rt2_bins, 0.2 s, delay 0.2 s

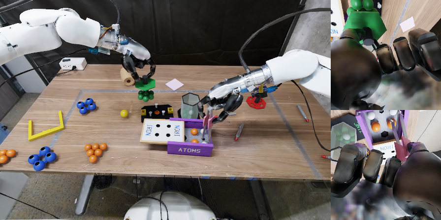R 408 -118 181, -43 28 -86, -65 -76 8, 22, tips -20 -144 239, -19 -177 240, -3 -138 146, 20 -138 142, 36 -148 131. L 562 109 235, -11 -13 -99, 77 -63 0, 17, tips -27 154 226, -29 180 227, -6 148 137, 11 154 131, 27 162 117. Camera 30 23 631, 68 1 -73, 1 -100 -1

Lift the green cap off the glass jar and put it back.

0 128 128 124 128 128 128 191 128 128 128 128 128 128 128 128 128 128 128 128 128 128 128 128 128 128 128 128 128 249 128 128 128 128 128 128 128 128 128 128 128 128 128 128 128
